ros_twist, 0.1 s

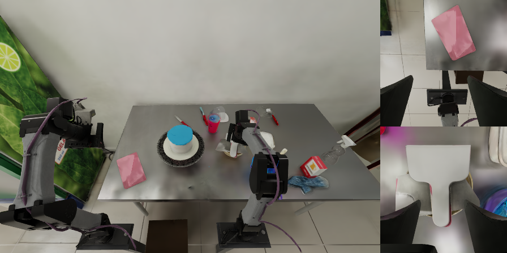R 429 -344 133, 52 -19 -83, -32 -95 1, 73. L 277 350 318, 48 0 -88, -1 -100 0, 87. Camera -115 -69 869, 67 0 -74, -1 -100 0

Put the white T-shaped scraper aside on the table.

right_twist: {linear: {x: 0.000, y: 0.004, z: 0.000}, angular: {x: 0.00, y: 0.00, z: 0.00}}
right_gripper: {position: 0.072}
left_twist: {linear: {x: 0.000, y: 0.000, z: 0.000}, angular: {x: 0.00, y: 0.00, z: 0.00}}
left_gripper: {position: 0.087}
